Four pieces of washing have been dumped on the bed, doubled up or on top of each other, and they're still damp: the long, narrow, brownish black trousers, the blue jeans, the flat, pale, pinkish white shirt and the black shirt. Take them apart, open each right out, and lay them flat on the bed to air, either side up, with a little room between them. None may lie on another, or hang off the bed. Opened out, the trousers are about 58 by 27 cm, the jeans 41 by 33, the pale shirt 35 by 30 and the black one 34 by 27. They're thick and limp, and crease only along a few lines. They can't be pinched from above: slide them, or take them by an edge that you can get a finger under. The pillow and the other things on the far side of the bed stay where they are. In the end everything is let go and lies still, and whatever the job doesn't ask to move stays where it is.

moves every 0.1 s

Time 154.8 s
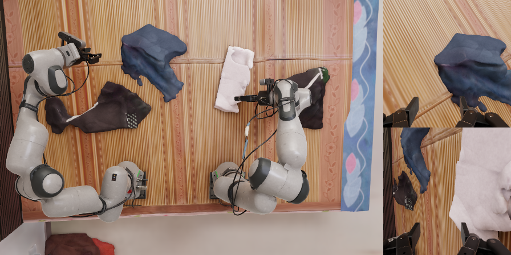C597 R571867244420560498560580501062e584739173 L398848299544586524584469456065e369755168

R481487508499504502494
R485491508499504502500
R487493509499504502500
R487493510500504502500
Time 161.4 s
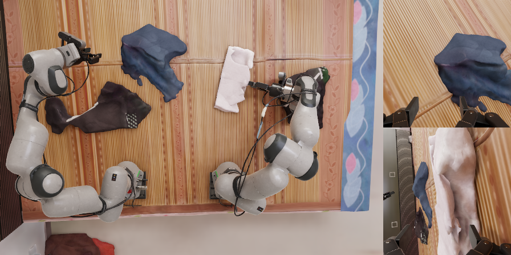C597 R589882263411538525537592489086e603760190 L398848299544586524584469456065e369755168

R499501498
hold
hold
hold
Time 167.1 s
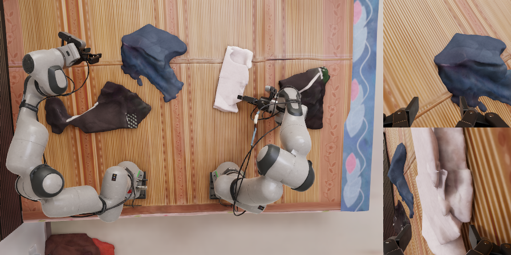C597 R578889245419555522552584483086e594748182 L398848299545586524584469456065e369755168

R491502504
R491502504
R491501504
R493501503
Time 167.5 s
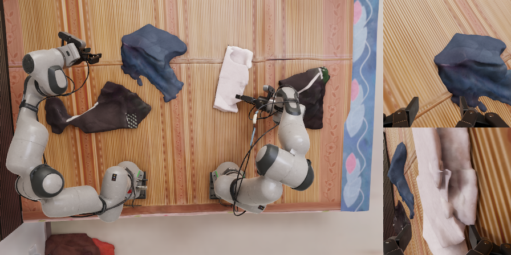C597 R576889245419555522552584483086e593748183 L398848299545586524584469456065e369755168

R496501502
R497501502
R498501502
R498501502
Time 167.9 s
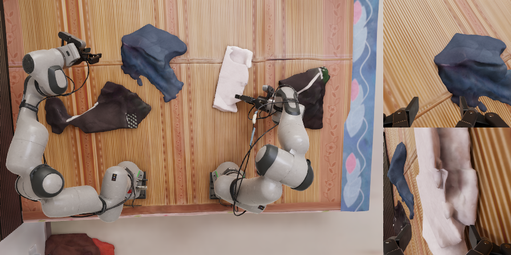C597 R575890245419555522552583483086e593748183 L398848299545586524584469456065e369755168

R499501502
R499500501
hold
hold
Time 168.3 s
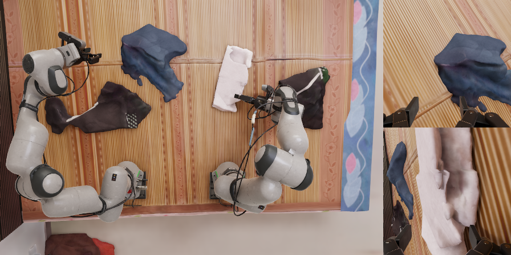C597 R574890246420556522553583484086e592748183 L398848299545586524584469456065e369755168

hold
hold
R500495500501500502500
R499490500502500504500
R498485500502500507500
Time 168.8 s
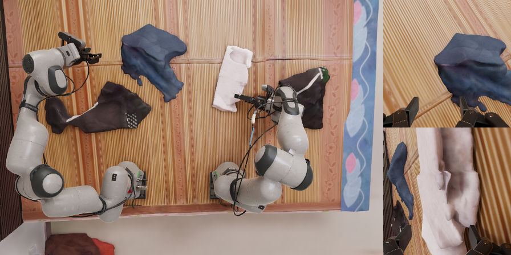C597 R574889246420555522553583485086e592748183 L398848299545586524584469456065e369755168

R497481500502500509500
R497478500502500511500
R497477501503500512500
R497478503503500512492
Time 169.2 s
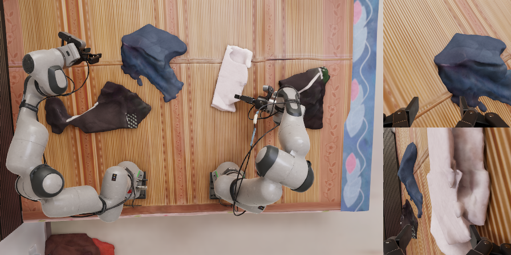C597 R573885246416549523547587486085e593747182 L398848299545586524584469456065e369755168

R497479505503500512492
R496481507503500511491
R495482509503500511500
R497487509502499509500
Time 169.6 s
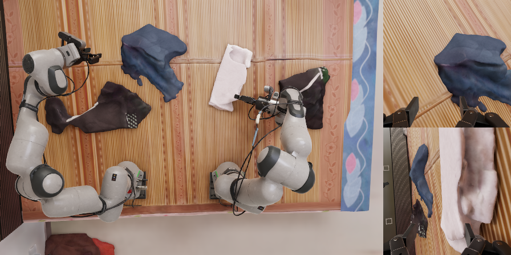C597 R571880246413542525540591488075e594747181 L398848299545586524584469456065e369755168

R499491507501499507500
R500495507501499505500
R501497506501499505500
R501497506501499505500
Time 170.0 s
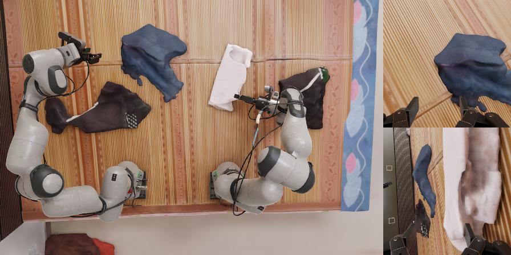C597 R571879247412540525539592489075e594747181 L398848299545586524584469456065e369755168

R501497506500499505500
R502499505500500504500
R502501503
R501502501
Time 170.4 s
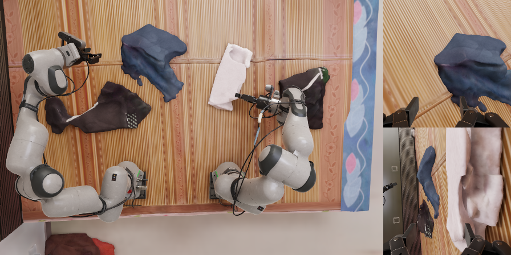C597 R571878248411537526535593490075e596749182 L398848299545586524584469456065e369755168

hold
hold
hold
R499499498
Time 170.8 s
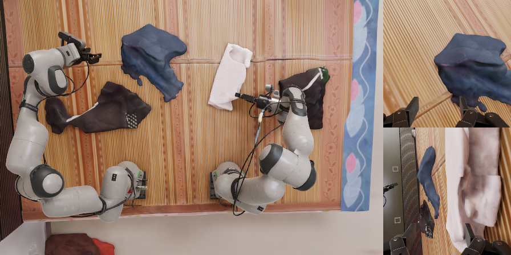C597 R571879249410536526535593490075e596749182 L398848299545586524584469456065e369755168

R499499498
R500499498
R500499498
R500499498
R500499498
R496495499498499494500
R493490499497499490500
R488486500496499483495
R484482500495499478495
